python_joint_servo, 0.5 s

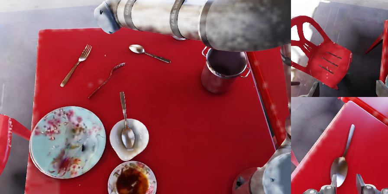R joints -65 -125 -89 -84 63 104, 606 -383 57, -18 -59 -79, -92 -20 35, 34. L joints -45 -53 -111 -86 70 41, 373 439 430, 47 -1 -88, 0 -100 1, 88. Camera 1 -5 875, 42 -19 -89, -35 -93 4
right.servo_j([-1.135, -2.178, -1.546, -1.469, 1.095, 1.807])
right.gripper.move(0.034)
left.servo_j([-0.786, -0.923, -1.930, -1.504, 1.226, 0.716])
left.gripper.move(0.088)

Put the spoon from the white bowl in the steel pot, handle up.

right.servo_j([-1.134, -2.166, -1.538, -1.487, 1.096, 1.808])
